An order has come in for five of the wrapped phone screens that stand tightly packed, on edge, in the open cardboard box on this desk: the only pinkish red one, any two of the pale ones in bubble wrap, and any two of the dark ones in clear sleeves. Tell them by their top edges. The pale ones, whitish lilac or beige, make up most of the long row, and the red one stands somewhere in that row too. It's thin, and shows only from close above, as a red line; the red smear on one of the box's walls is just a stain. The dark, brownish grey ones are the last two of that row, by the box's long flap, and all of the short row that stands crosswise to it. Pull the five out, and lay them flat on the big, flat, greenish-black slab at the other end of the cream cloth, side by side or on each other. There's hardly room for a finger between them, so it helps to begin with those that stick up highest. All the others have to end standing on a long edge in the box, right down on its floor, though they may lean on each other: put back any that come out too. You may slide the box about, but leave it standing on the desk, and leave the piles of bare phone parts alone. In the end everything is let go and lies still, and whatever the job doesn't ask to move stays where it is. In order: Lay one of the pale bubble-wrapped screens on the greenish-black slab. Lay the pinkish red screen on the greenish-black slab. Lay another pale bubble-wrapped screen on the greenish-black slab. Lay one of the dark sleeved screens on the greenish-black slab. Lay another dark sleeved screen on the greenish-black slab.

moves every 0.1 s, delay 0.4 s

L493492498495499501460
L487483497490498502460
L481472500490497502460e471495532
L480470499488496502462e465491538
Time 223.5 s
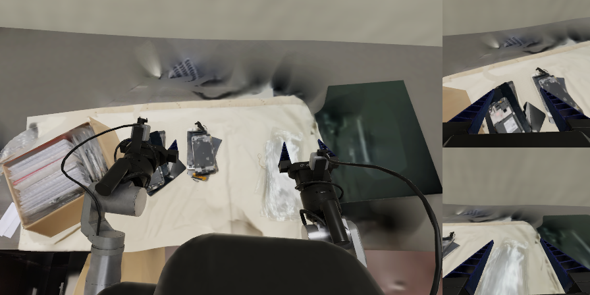C570 R560691323492523597600499509103e569657190 L451697327517561578598499480097e432661212

L477472497488495502475
L477472498489493501489
L474477495489488500500
L474478495490486498500e484487531
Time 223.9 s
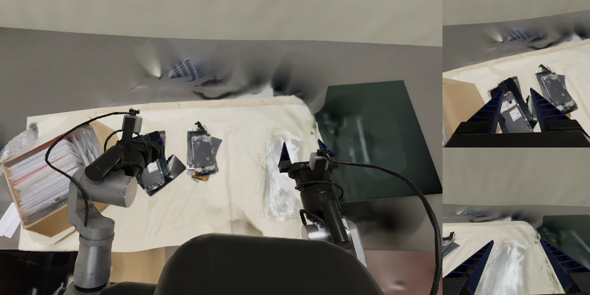C570 R560691323492523597600499509103e569657190 L444690326512573567599498485045e427659220

L474485494492484497500e483487521
L473490494494483498500
L477496492496482497500
L477498493497481497500
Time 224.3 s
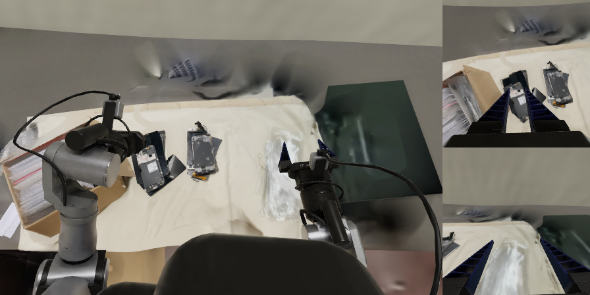C570 R560691323492523597600499509103e569657190 L433680323502584554600496504034e420656234

L480500492497482496500e484492500
L479499492498482497500e471486498
L478502491498482498500
L479503491497482497500
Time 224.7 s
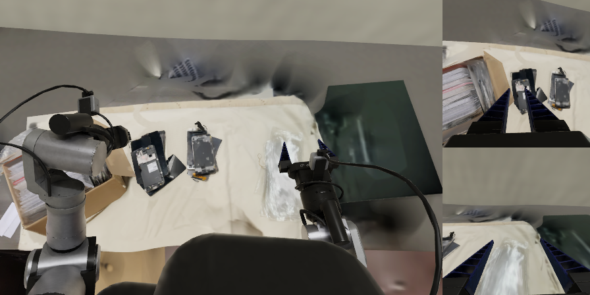C570 R560691323492523597600499509103e569657190 L425679320493587548596493527034e416652238

L479502490497482496500e472481498
L477501490497482497500
L478502490497482497500
L479502490497482497500
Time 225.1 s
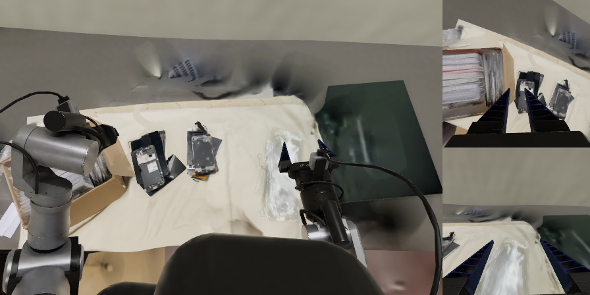C570 R560691323492523597600499509103e569657190 L417678318486589543584488553034e408648238

L478503490497482497500
L479503490497482497500
L478502490497481497500e483482499
L478501491497481497500e485482499
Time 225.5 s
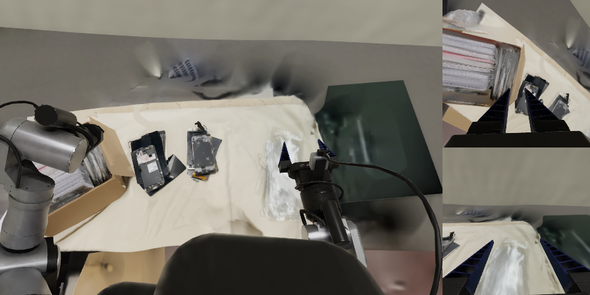C570 R560691323492523597600499509103e569657190 L407678314479592534564486576034e398640238

L478502491497482497500
L479502491498482497500
L479500491498481496500e489486499
L478500490497481496500e488484499
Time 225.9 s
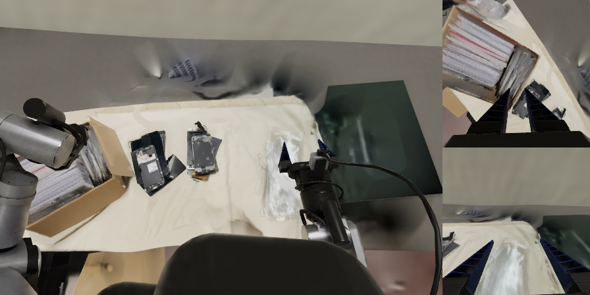C570 R560691323492523597600499509103e569657190 L398679310476594524540487591034e393634238

L477501491497482497500
L479501491498482497500
L480500492498481496500
L479500491498481496500e491484500
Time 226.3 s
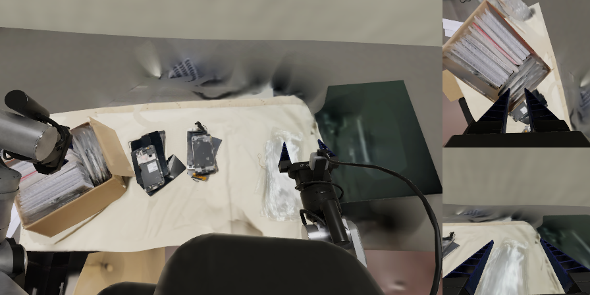C570 R560691323492523597600499509103e569657190 L391679307475596516517488598034e390631238

L479500491498481497500e490483500
L478501490497481497500
L481502491497483497500
L484500494498485497500
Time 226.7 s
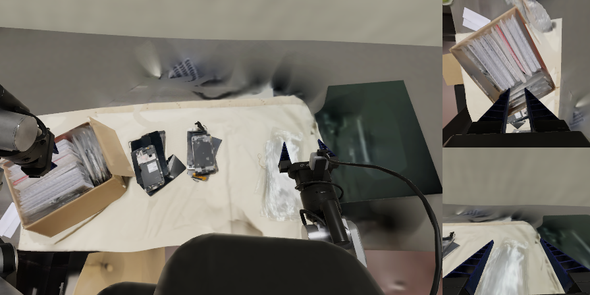C570 R560691323492523597600499509103e569657190 L382679304478597507489491599034e388627238

L487500495499488497500e492483500
L492499497499493498500e490480498
L491501495498495500500
L494502496499494499500
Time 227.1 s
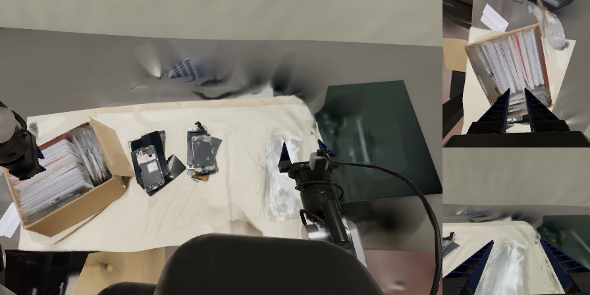C570 R560691323492523597600499509103e569657190 L374680301482598498464496593034e385621238

L493500498500494499500e495487499
L493499499500494499500e493483499
L491501495498494500500
L493501496498494499500
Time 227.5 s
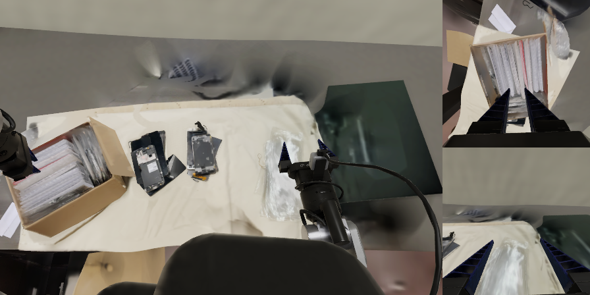C570 R560691323492523597600499509103e569657190 L371680299484599495456498590034e383617238

L496500499500496499500
Le497492499
Le497492499
L499500498
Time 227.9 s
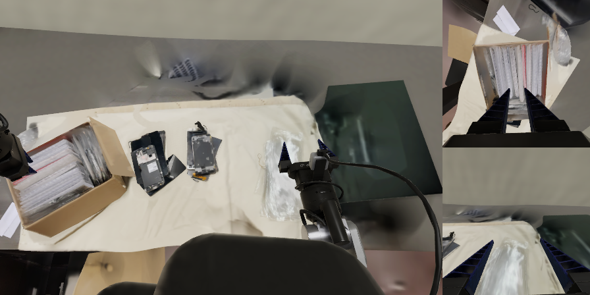C570 R560691323492523597600499509103e569657190 L369680298486599492449499586034e382613238

hold
hold
hold
L499510501
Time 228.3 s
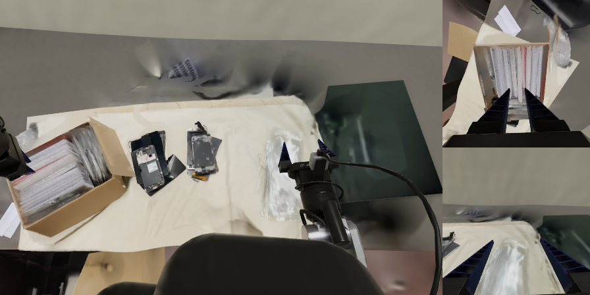C570 R560691323492523597600499509103e569657190 L368680299486599493448499585034e381612238

L497519503
L497523503
L497520504e502500506
L498518504e501498506
L497509502
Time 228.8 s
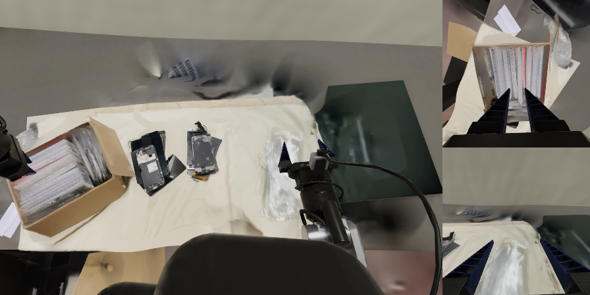C570 R560691323492523597600499509103e569657190 L368684299486599493448499585034e382613238

L500508501
L500509502
L500510501
L500507502
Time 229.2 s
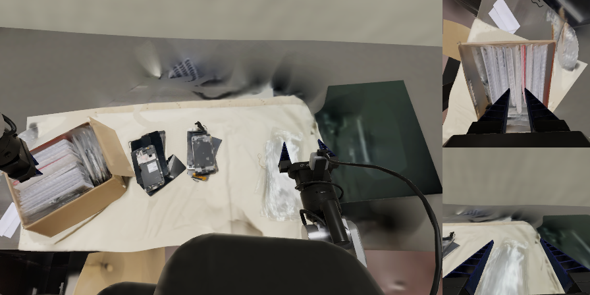C570 R560691323492523597600499509103e569657190 L367691300486599492448499585034e383615240

L500507502
L500507502
L500507501
L500505501
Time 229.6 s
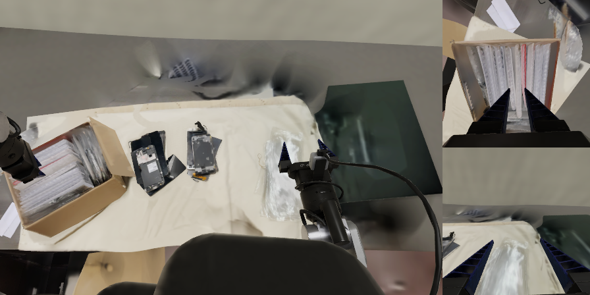C570 R560691323492523597600499509103e569657190 L367694300486599492448499585034e383616240

L500502501
Le499495502
Le499495502
L499499501
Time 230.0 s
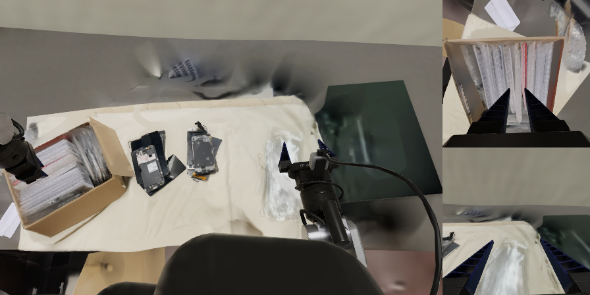C570 R560691323492523597600499509103e569657190 L367697300486599492448499585034e384617241

hold
hold
hold
hold
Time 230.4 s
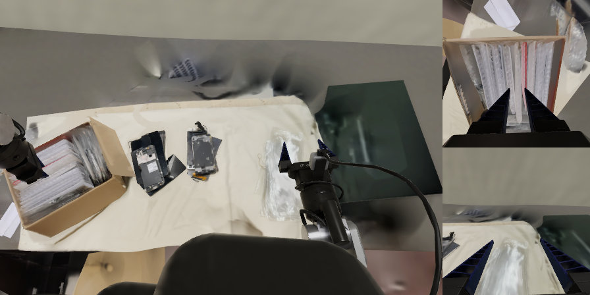C570 R560691323492523597600499509103e569657190 L366697300486599493448499585034e384616241

hold
hold
L500500500500501500467
L500500500500501500467
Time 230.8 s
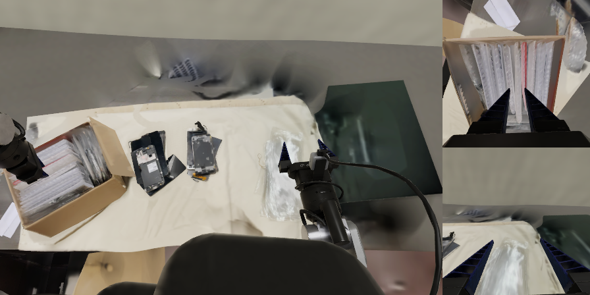C570 R560691323492523597600499509103e569657190 L367697300486599493448499585034e384616241

L500500500500500500481
L500500500500500500483
L500500500500500500483
L500500500500500500483
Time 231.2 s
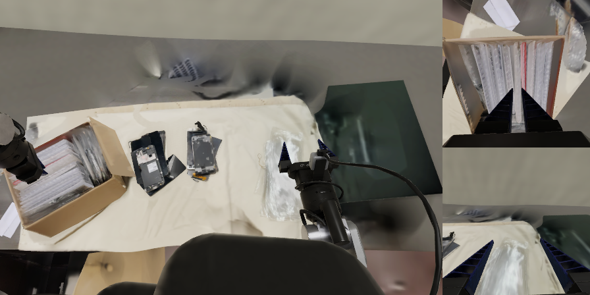C570 R560691323492523597600499509103e569657190 L367697300486599493448499586019e383616241

L500491500
L500482500
L498467500
L499459499
L498453500
L499452500
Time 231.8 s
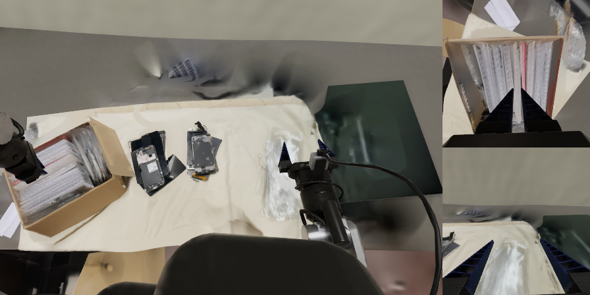C570 R560691323492523597600499509103e569657190 L367693301486599493448499585019e383613241

L498453500
L499455502e496466501
L500474501e498475501
L498492500
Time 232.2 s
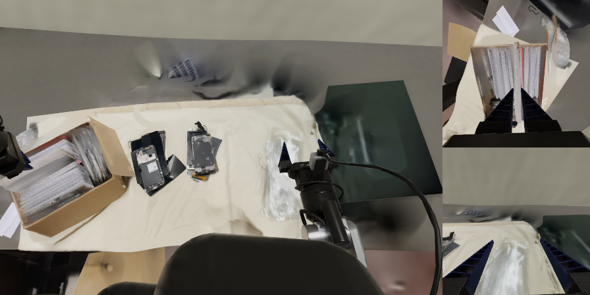C570 R560691323492523597600499509103e569657190 L366676300486599492448500585019e380605240

L501502499
hold
hold
hold
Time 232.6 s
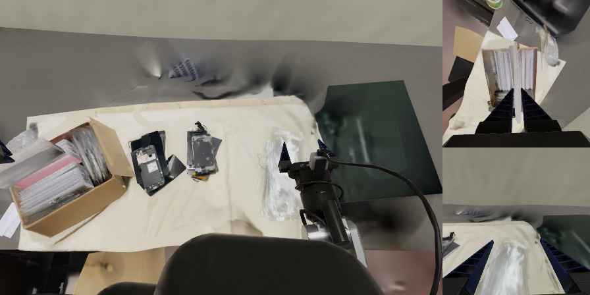C570 R560691323492523597600499509103e569657190 L366664300486599493448499585019e379597240

hold
R497498498500497500460 L511500502500503500490
R494495496501494499460 L522500504501505499490
R491491494501491498461 L531500505502507498490
R489491493501490498480 L534500506502508498490e499491499
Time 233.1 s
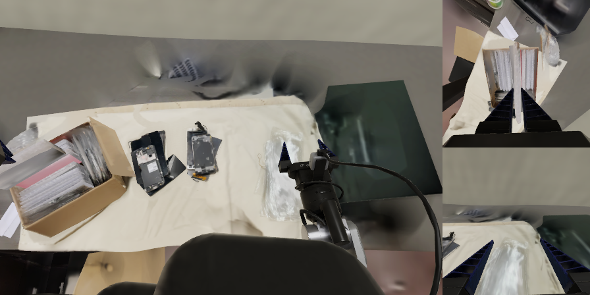C570 R560691323492523597600499509103e571656190 L366664300486599493448499585019e379597239

R488490493501489498492 L535500506502509498490e500489502
R487490493501489499500 L533499505501509499490
R488489493501489498500 L535500506501508498490
R488490492501489498500 L535500506502508498490
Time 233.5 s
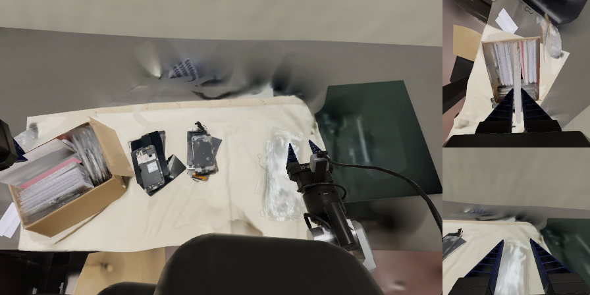C570 R557688321480523595598497521051e581652190 L379665302488599497457498590019e379597240

R488489493501488498500 L535499506502508498490e502497506
R487490493501488498500 L535499506502508498490e503496508
R487489493502489498500 L534499506502508498490
R487490492501489499500 L535500506502509498490
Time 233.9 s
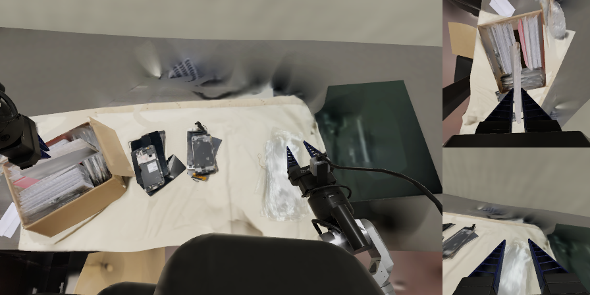C570 R553685318468522592594494534051e593646192 L392665304490600499466497594019e380596241

R488490492501489499500 L535500506502509498490
R488490492501488498500 L535499506502508498490
R488491492501488498500 L535499506502508498490e506501513
R488490493501489498500 L535499506502508498490e507499514
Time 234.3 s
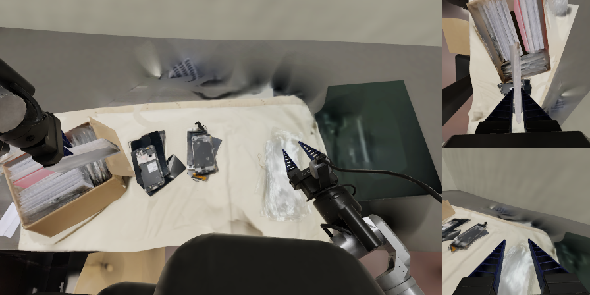C570 R548680315452522585586491551051e606636198 L408665307494600504478495597019e381597245

R488491492501489498500 L535499506502508498490
R488490492501489498500 L536500506502508498490
R489491492501489498500 L535500506502508498490
R488490492501489498500 L535499506502508498490
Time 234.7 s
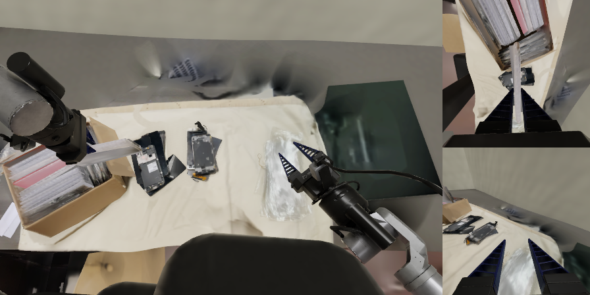C570 R543676312439522576576488564051e614626206 L422665309498600507488493599019e385600251

R489491492501489498500 L534499506502508498490e511500517
R489490492501489498500 L535499506502508499490e512497517
R489492493501489498500 L535499506502508499490
R488492494501489498500 L536499506503509498490
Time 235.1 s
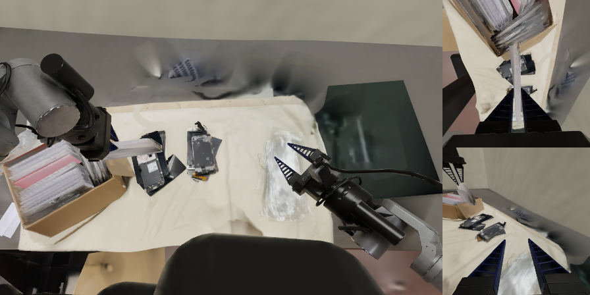C570 R539673309430523568566486573051e618618213 L435665311501600509498491600019e389603257

R486493495501489498500 L534499506502508498490
R484492495501489498500 L535500506502508498490
R483494497501490498500 L534500506502508498490
R482496499501491498500 L534499506502508498490e517497515
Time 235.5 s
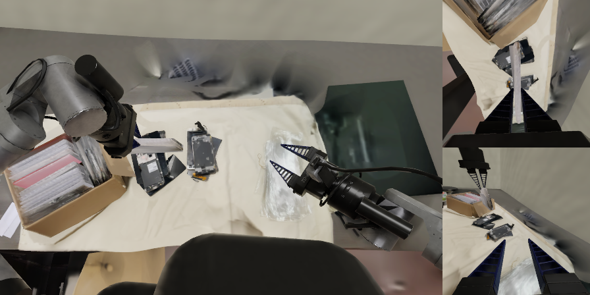C570 R534669306421524556553483583051e620610221 L449665313505599512509488599019e395604264

R481498501501493499500 L534499507502508498490e517495515
R480499502501494499500 L534499506502508498490
R480501504500496499500 L534499505502507498490
R481502506 L535499505502507498490
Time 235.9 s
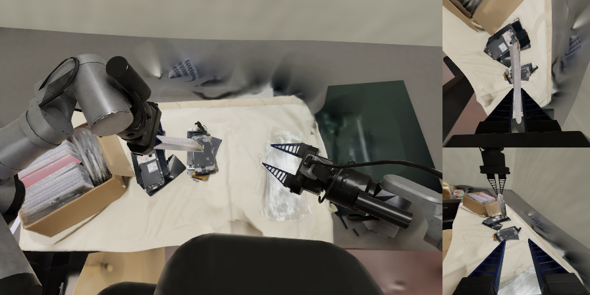C570 R526666305413525543539481590051e619606229 L465665315510599514521484596019e403607271

R489502503 L521499504501504499490
R491503503500499500500 L517498501501503500490
R490504504 L519497499501503500490
R489503505 L522497498501503499490
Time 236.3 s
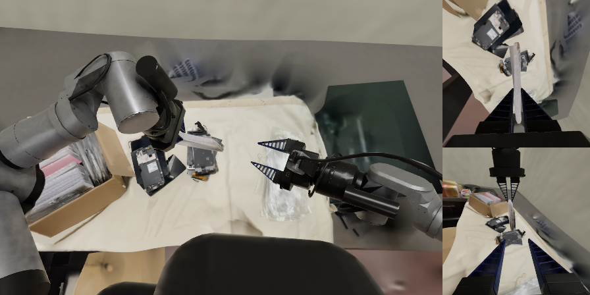C570 R519667306412526539535480592051e617607235 L478664317514598515530481594019e409607275

R494502503 L511498500e506492505
R495502502 L509498499e504491504
R495502502 L508497499
R494502502 L511497497
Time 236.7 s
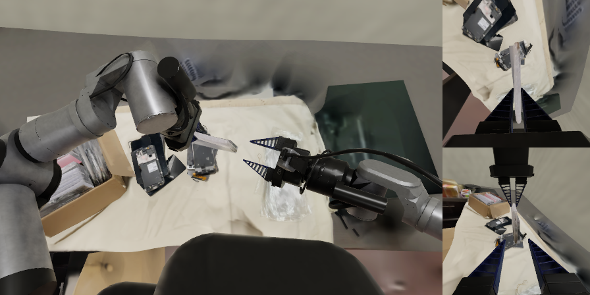C570 R514668308411526539534480592051e615610238 L486664316515598516533480592019e415606278

R496502503 L508498498
R496502502 L507498498
R497501502 L506498499500501500490
R496501501 L506498499
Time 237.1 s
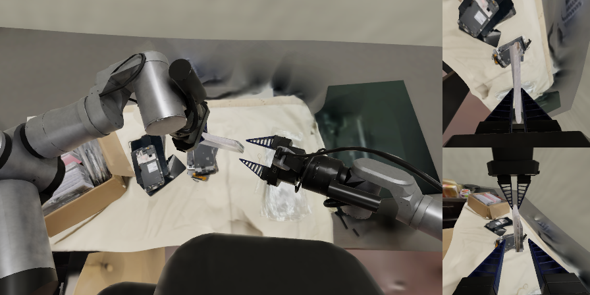C570 R512668308411526539534480592051e614611239 L490663315516598516533480592019e417605280

R496502502 L506498498e503493503
R498502501 L504499498e502492502
hold
hold
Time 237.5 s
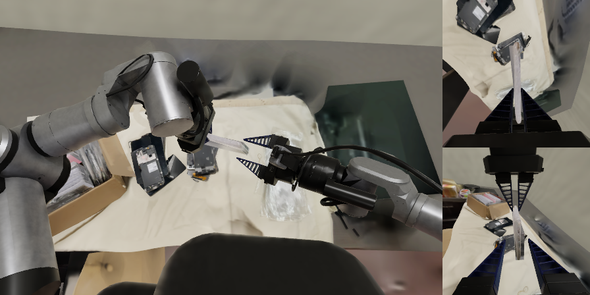C570 R511669309411526539534480592051e613612240 L493662315516597516534480592019e419604281

hold
hold
R500500500500500500460
R500500500500500500460
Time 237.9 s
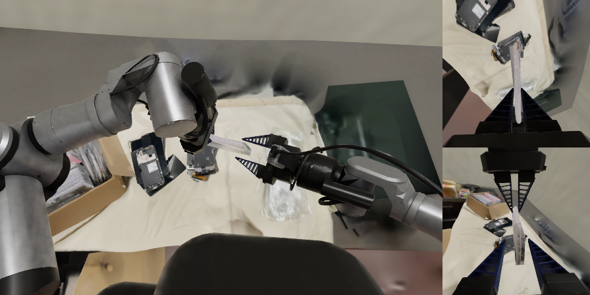C570 R511669309411526539534480592051e613612241 L493662314516598516534480592019e420603281

R500500500500500500462
R499499500500500500476
R499499500500500500476
R499499500500500500476
